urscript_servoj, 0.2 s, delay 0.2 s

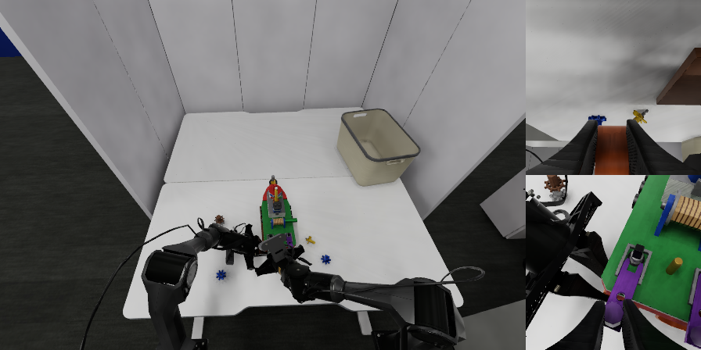R joints 67 103 -65 -56 37 84, 267 47 161, 64 28 -72, 41 -91 1, 14. L joints -13 110 -54 -70 47 -55, 309 76 76, 3 -71 -70, 100 5 0, 22. Camera -45 70 929, 65 0 -76, -3 -100 -3
servoj([1.1610, 1.7930, -1.1318, -0.9715, 0.6463, 1.4585]) # right
rq_move(218) # right
servoj([-0.2269, 1.9235, -0.9452, -1.2138, 0.8239, -0.9524]) # left
rq_move(200) # left

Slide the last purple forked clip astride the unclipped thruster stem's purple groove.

servoj([1.1398, 1.7957, -1.1382, -0.9558, 0.6257, 1.4356]) # right
rq_move(255) # right
rq_move(255) # left
